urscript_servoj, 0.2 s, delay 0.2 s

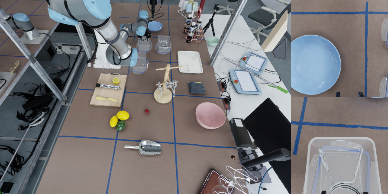R joints 17 -25 67 -70 103 -9, 325 225 86, 1 31 -95, 100 -1 1, 60. L joints -54 -88 -123 -91 -125 -47, 400 472 203, 0 0 -100, -1 -100 0, 31. Camera 396 -1134 1002, -2 57 -82, 100 5 1
servoj([0.2948, -0.4420, 1.1728, -1.2180, 1.7973, -0.1545]) # right
rq_move(82) # right
servoj([-0.9431, -1.5423, -2.1536, -1.5824, -2.1774, -0.8164]) # left
rq_move(165) # left

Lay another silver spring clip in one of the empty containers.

servoj([0.2867, -0.4610, 1.1029, -1.1288, 1.7898, -0.1508]) # right
rq_move(37) # right
rq_move(164) # left
